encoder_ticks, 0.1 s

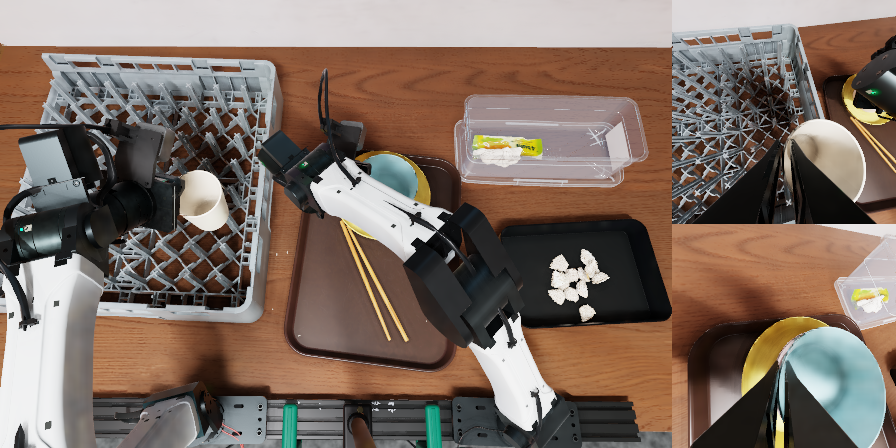R joints 46 134 105 -54 43 54, 420 0 68, 54 -41 -73, -31 -91 28, 6. L joints 14 72 61 -45 22 21, 327 272 215, 60 -21 -77, -24 -97 7, 9. Camera 63 34 791, 34 1 -94, 0 -100 -1
2567,3570,3248,1430,2536,2660,6,2209,2868,2746,1535,2294,2282,9

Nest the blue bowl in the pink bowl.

2566,3574,3253,1425,2528,2663,0,2209,2868,2746,1535,2294,2282,0
